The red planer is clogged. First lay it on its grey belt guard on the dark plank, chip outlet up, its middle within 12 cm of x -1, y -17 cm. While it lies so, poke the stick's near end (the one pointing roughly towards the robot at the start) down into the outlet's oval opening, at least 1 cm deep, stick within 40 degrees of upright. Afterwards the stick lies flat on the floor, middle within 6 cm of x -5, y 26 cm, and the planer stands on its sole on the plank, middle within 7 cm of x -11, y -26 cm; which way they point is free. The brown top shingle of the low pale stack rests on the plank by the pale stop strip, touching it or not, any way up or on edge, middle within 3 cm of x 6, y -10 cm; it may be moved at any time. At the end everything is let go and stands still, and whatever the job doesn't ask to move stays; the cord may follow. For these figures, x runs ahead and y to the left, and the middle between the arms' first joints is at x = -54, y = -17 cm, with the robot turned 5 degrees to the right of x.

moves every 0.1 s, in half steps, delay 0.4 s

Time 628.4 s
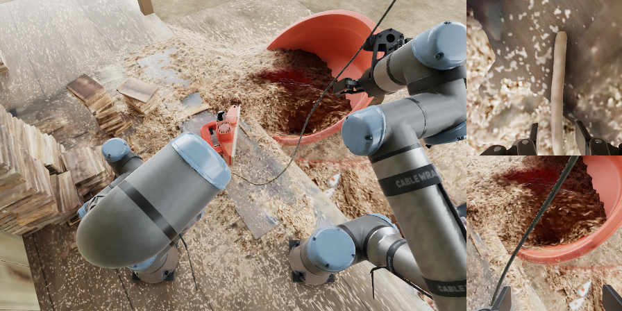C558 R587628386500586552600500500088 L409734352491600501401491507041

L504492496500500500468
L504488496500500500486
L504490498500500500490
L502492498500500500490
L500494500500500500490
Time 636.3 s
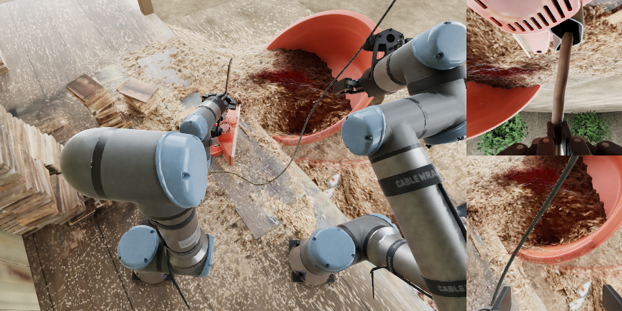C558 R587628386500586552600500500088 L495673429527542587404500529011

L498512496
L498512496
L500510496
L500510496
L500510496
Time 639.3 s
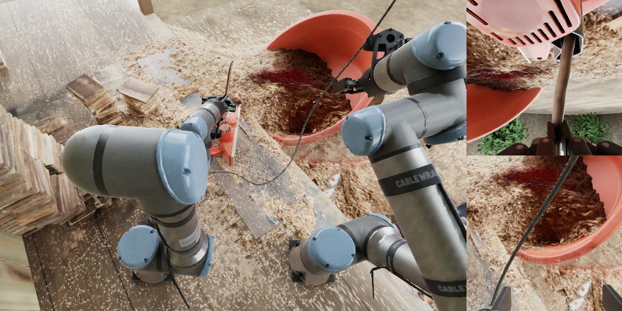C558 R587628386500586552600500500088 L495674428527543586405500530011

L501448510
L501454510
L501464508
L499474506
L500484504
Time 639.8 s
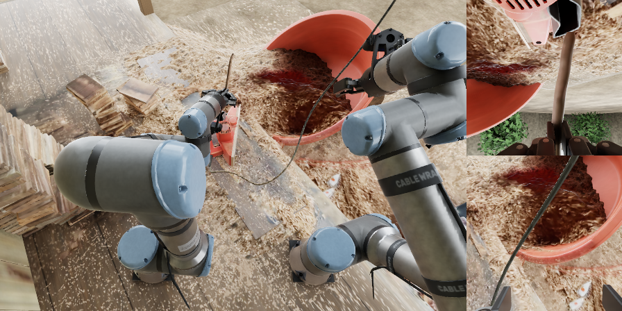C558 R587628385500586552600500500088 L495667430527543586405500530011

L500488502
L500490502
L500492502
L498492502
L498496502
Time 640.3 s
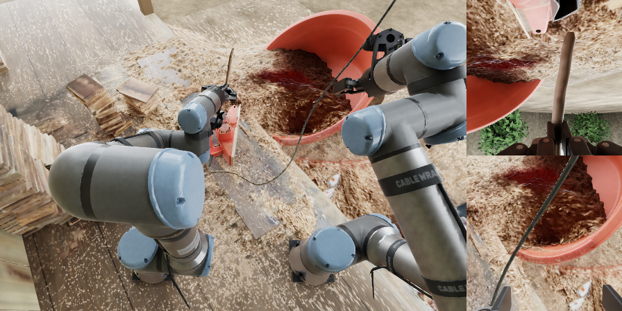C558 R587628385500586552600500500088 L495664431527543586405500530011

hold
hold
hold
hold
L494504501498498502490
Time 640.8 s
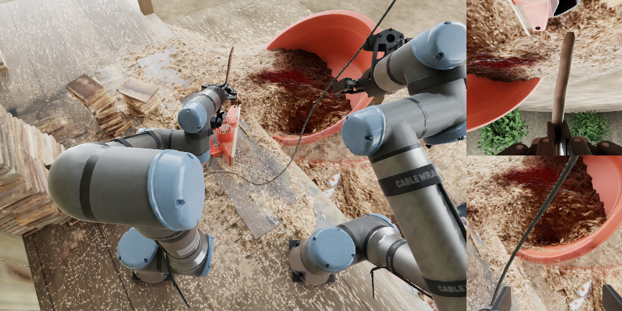C558 R587628385500586552600500500088 L495663431527542587404500530011

L475514509494494503490
L446532518487490507490
L409550526479484512490
L368572530468478515490
L332590528460474518490
L299606520449470521490
L272618503443468520490
L319592496454474515490
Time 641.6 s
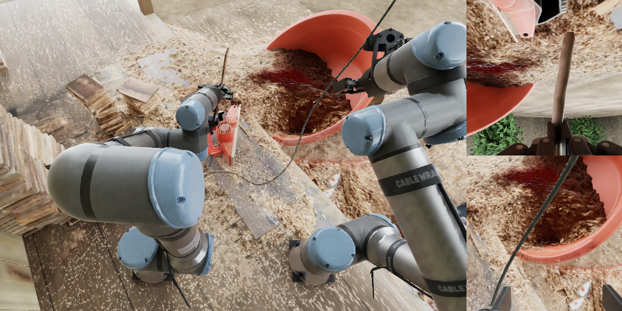C558 R587628385500586552600500500088 L485668434519550584403498523011

L307598477450474515490
L296602453444472512490
L277610427435470509490
L322586434447476506490
L320586414443476502490
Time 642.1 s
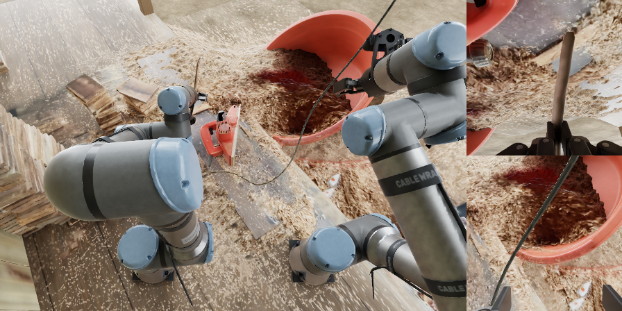C558 R587628385500586552600500500088 L458682435503569572401493511011

L325584392442476500490
L322584368436476495490
L326580348435476491490
L343570336435478487490
L367558334439480483490
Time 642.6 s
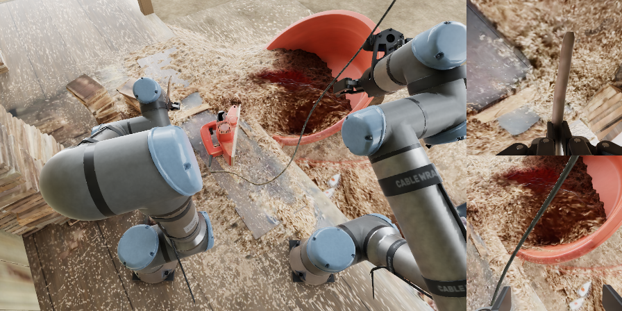C558 R587628385500586552600500500088 L429697426492587548400491499011

L393546343446484482490
L417534360454486481490
L441524383464490484490
L461516413475492487490
L478508443485496490490
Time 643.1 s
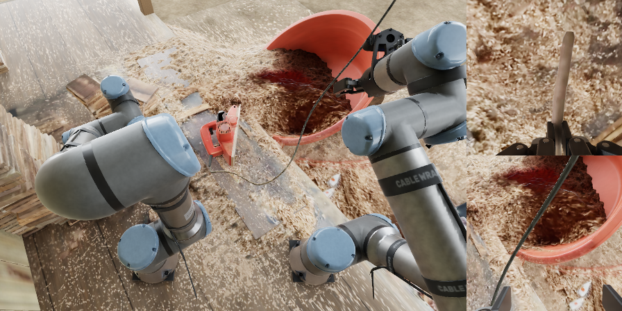C558 R587628385500586552600500500088 L404708403493598516401494490011

L487504468491498495490
L494502483494498497490
L499500492
L500500496
hold
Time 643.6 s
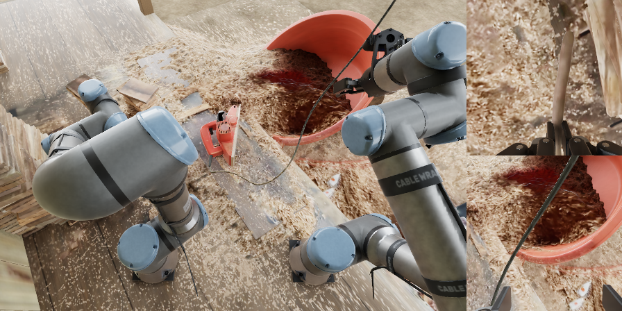C558 R587628385500586552600500500088 L397711389499600501401500486011

hold
L500512502
L499524506
L501536508
L501536508
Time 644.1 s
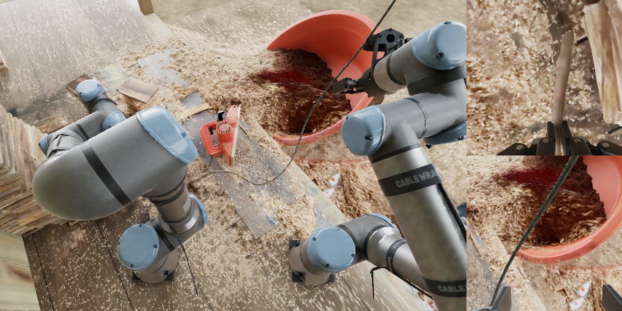C558 R587628385500586552600500500088 L396711388500600500401500485011

L501542508
L501544508
L501546508
L501542508
L501542508
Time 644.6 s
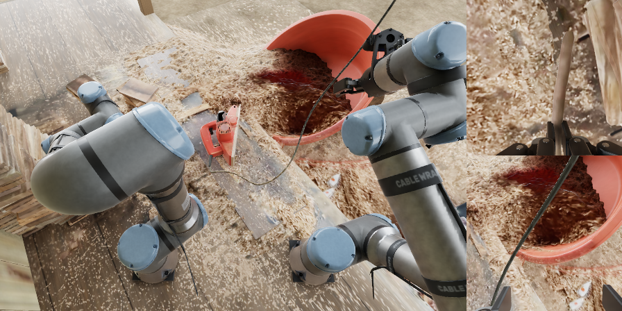C558 R587628385500586552600500500088 L396714389500600499401500485011

L501544508
L501546508
L503542506
L503544508
L503544508
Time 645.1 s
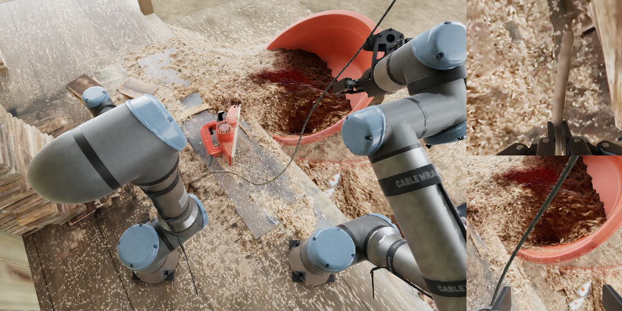C558 R587628385500586552600500500088 L396720390500600499401500485011

L501546508
L501542508
L501538506
L501534506
L502528504
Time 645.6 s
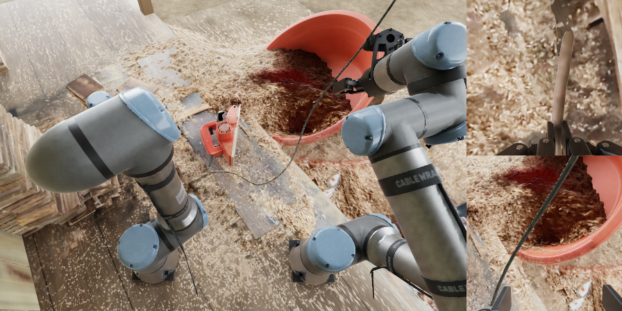C558 R587628385500586552600500500088 L396727391500600499401500485011

L502522504
L502516502
L502512500
L502508500500500498530
L502506500500500498530
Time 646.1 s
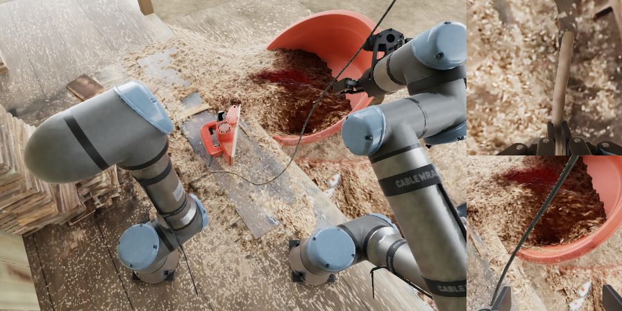C558 R587628385500586552600500500088 L396732392500600499401500485011

L502504500500500498530
L502504500500500498530
L502502500500502500525
L502502500500502500508
hold
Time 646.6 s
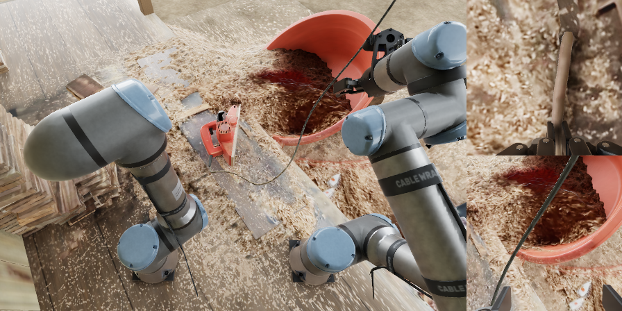C558 R587628386500586552600500500088 L396733393500600499401500485015

hold
hold
hold
hold
hold
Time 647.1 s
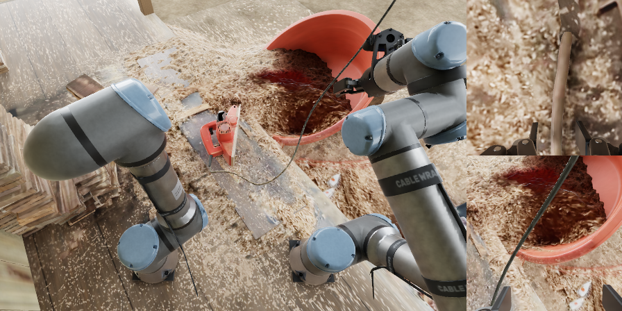C558 R587628386500586552600500500088 L396733393501600499401500486040

hold
L498486498
L498474500
L500474500
L498466500
L498460502
L498466502
L500462502502498500530
L504460502502498500530
L504462502502498500530
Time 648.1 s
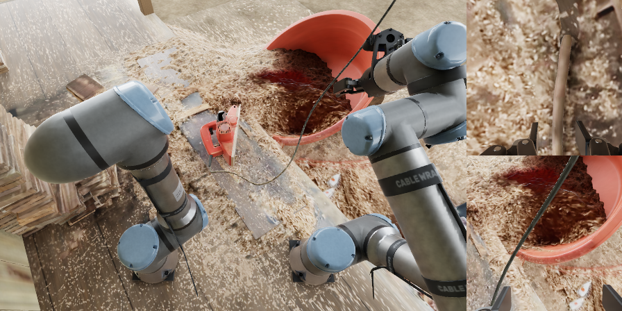C558 R587628386500586552600500500088 L397730392501600499401500486040

L508458503500500500530
L508456503500500500521
L508458503500500500505
L506466503
L504476502
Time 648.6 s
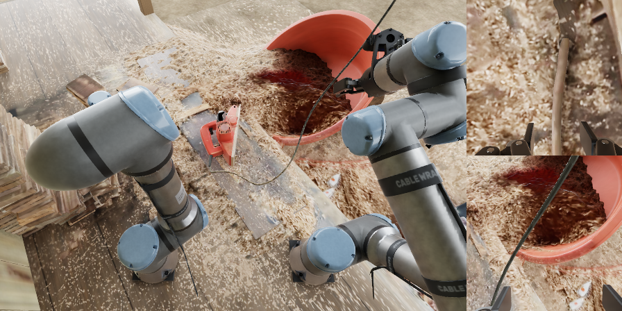C558 R587628386500586552600500500088 L397724392500600500401500485068

L502486502
L500492502
L500494502
L498496502
hold
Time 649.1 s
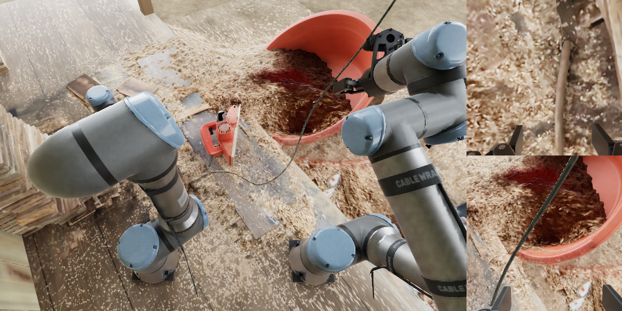C558 R587628386500586552600500500088 L398720392500600499401500486071

hold
hold
hold
L510504503500502496500
L537506510504504486500
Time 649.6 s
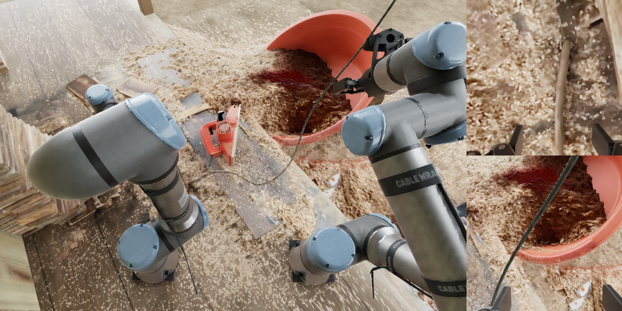C558 R587628386500586552600500500088 L398719393500600500401500485071

L580510521505510470500
L627510534509514453500
L674502545513518435500
L709488553517520421500
L731468558520518410500
L739446563523516406500
L730426564523510404500
L710412564522506410500
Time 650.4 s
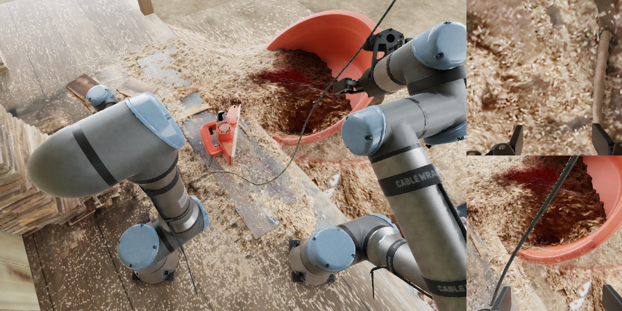C558 R587628386500586552600500500088 L418720398526596504404527494071

L681408558521500418500
L643414552518496432500
L602432540514496449500
L563454527508496467500
L536472516504498480500
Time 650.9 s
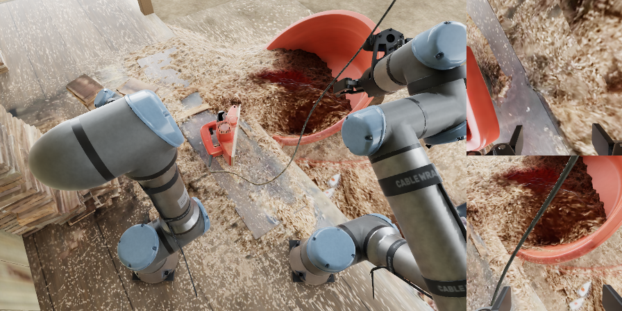C558 R587628386500586552600500500088 L449711407565575511424565504071

L519486508501500490500
L510494503
L506498501
hold
hold
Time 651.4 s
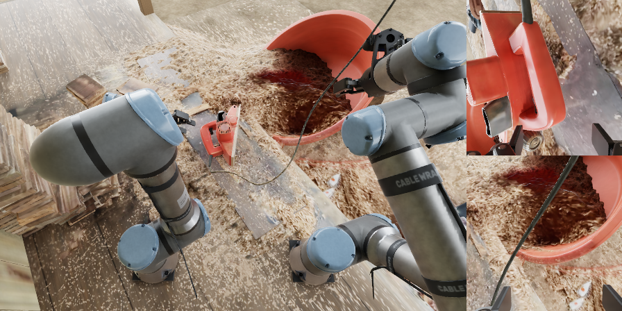C558 R587628386500586552600500500088 L461703412579559516440580506071

hold
hold
hold
hold
L508506501
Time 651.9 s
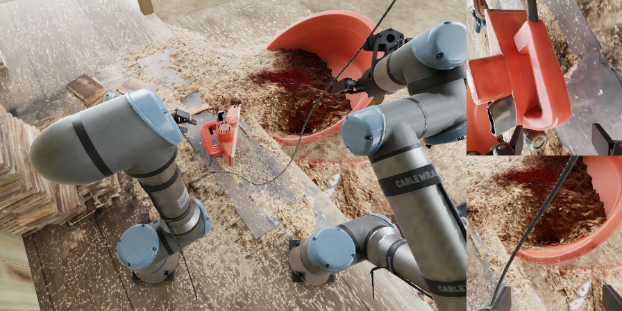C558 R587628386500586552600500500088 L462703412580558515440580506071

L518514502502498500500
L524518503
L532522502
L536524502500496500500
L534524502
L536526504
L536526504
L536526506
L536526506
